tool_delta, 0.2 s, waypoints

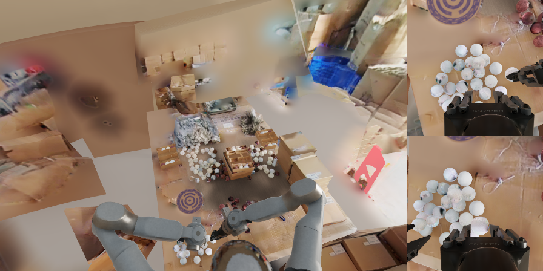R 28 1238 368, -39 92 -3, 88 38 28, 36. L -59 1170 334, 1 98 19, 100 1 -7, 41. Camera 1310, -2 71 71, 100 2 0

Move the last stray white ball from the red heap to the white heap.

R495497507500499499489 L498492498501500500501
